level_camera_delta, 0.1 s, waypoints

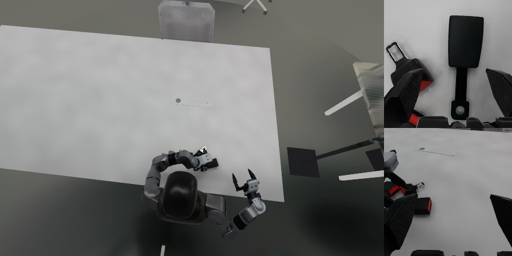R 269 886 110, -26 26 93, 97 3 26, 82. L 94 1010 188, 52 84 16, 31 -1 -95, 74. Camera 1066, 1 93 38, 100 -1 0

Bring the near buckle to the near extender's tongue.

R500500500 L516497500502502499499
